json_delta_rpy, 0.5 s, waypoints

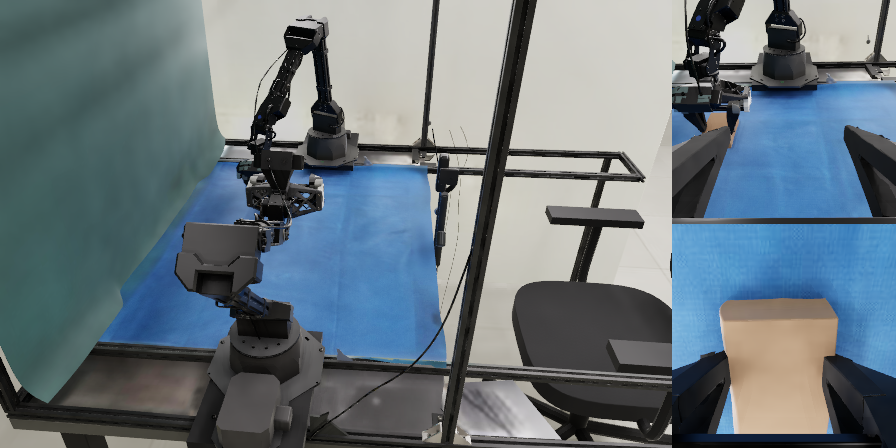R 144 -180 23, 1 2 -100, 100 1 1, 46. L -4 168 264, -1 -100 0, -100 1 0, 72. Camera -200 1171 775, 9 -85 -52, -99 -10 0

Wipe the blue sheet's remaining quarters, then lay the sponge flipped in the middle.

{"right": {"position": {"x": 100.9, "y": -8.5, "z": -2.8}, "rotation": {"roll": -1.1, "pitch": 0.1, "yaw": -0.8}, "grip": 0.35}, "left": {"position": {"x": 0.1, "y": 0.1, "z": 0.2}, "rotation": {"roll": 0.0, "pitch": -0.1, "yaw": 0.0}, "grip": 1.00}}
